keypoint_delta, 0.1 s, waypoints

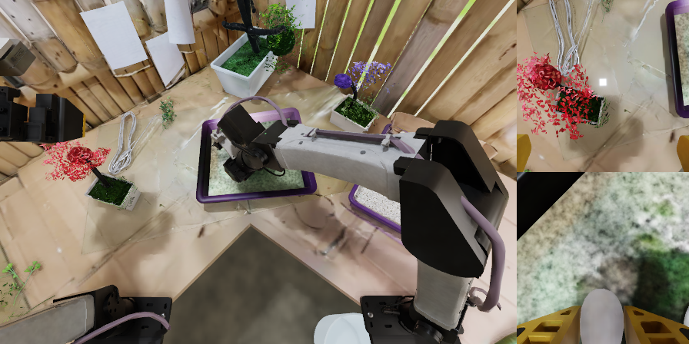R -60 512 301, -35 88 33, 67 0 74, 26. L -334 253 222, 2 89 46, 100 -1 -3, 94. Camera 560, 0 87 49, 100 0 0

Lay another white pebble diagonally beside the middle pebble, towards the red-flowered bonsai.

R501500500486500486510500514 L500500500
